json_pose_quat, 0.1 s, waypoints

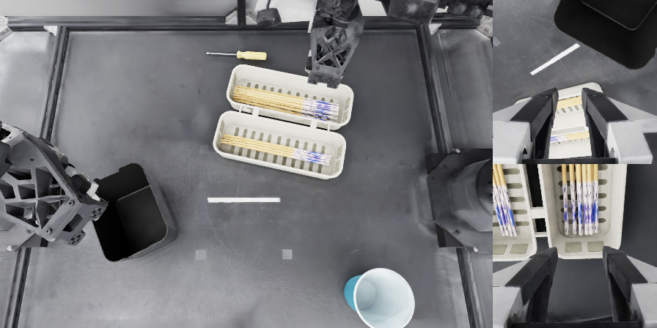R 208 -137 168, -1 -1 -100, 97 -24 -1, 33. L -49 179 287, -4 -26 -96, 61 76 -24, 17. Camera -123 -4 691, 28 0 -96, 0 -100 0
{"right": {"position": [0.208, -0.137, 0.168], "rotation": [0.001, 0.787, 0.617, -0.007], "gripper": 0.033}, "left": {"position": [-0.049, 0.179, 0.287], "rotation": [0.022, 0.320, 0.938, -0.133], "gripper": 0.017}}

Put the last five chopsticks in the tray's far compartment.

{"right": {"position": [0.208, -0.134, 0.175], "rotation": [-0.004, 0.786, 0.618, -0.002]}, "left": {"rotation": [0.022, 0.319, 0.938, -0.134]}}
